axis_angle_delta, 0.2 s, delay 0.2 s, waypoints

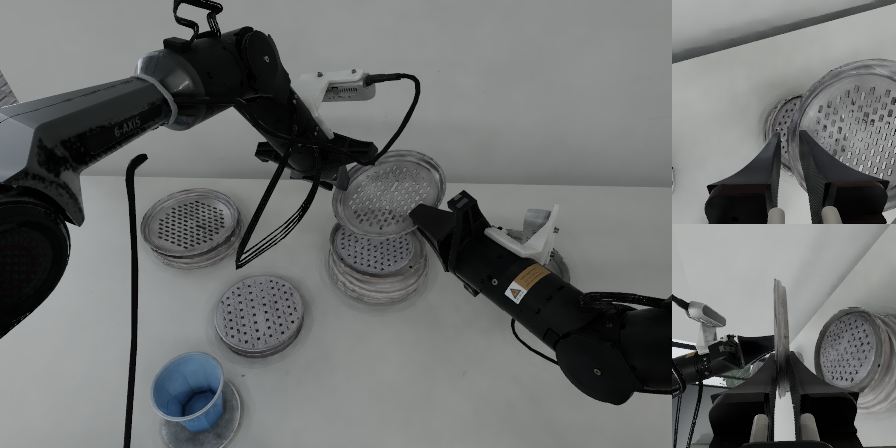R 360 -71 163, 84 53 -14, 7 -36 -93, 12. L 448 37 150, 31 -43 -85, -39 -87 30, 16. Camera 23 48 496, 70 -3 -71, -1 -100 3

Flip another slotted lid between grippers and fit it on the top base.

right rotation: 0.75 0.36 -0.55 0.9; gripper: 0.0
left position: 1.0 3.8 1.0; rotation: 0.73 0.41 0.55 0.6; gripper: 1.6
